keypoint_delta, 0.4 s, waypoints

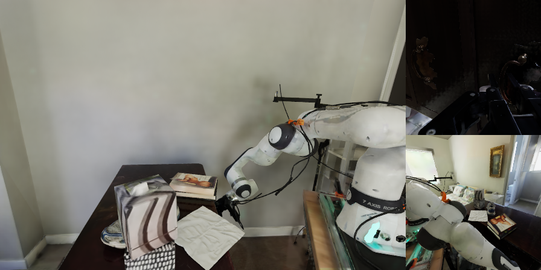R 39 765 980, -83 56 -9, -55 -83 -6, 17. Camera 513, 1 27 96, 100 -4 0

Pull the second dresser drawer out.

R500500499491487499510515501
